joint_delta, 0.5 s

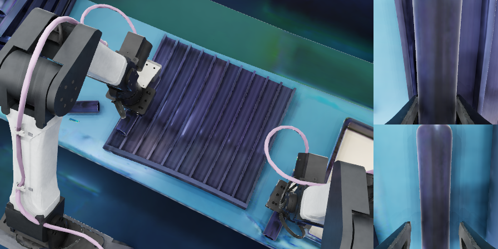R joints 11 123 37 8 3 15, 281 -184 43, 19 -1 -98, -8 -100 -1, 44. L joints 3 127 56 -10 1 4, 350 244 59, 15 -2 -99, -3 -100 1, 31. Camera 65 -25 959, 30 14 -94, 43 -90 0

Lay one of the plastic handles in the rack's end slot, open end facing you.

R500559504554499497499 L503524506544493487489
